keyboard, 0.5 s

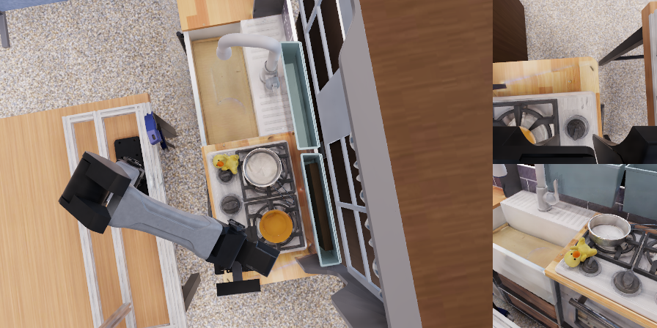R -26 920 -133, 3 94 -33, -99 0 -11, 54. Camera 962, 0 100 5, 100 0 0

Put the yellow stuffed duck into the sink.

> a22 r19 w94 k1 q35 l2 z2
